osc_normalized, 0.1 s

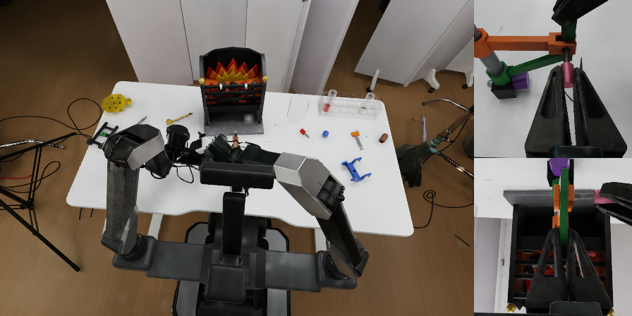R 297 19 127, 67 7 -73, -10 99 0, 6. L 294 63 91, 14 -94 -31, -99 -14 -5, 10. Camera -163 -15 902, 50 3 -87, 8 -100 1

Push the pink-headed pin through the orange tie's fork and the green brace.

[0.000, 0.000, 0.000, 0.000, 0.000, 0.000, 1.00, 0.007, -0.012, 0.000, 0.000, 0.000, 0.000, 1.00]
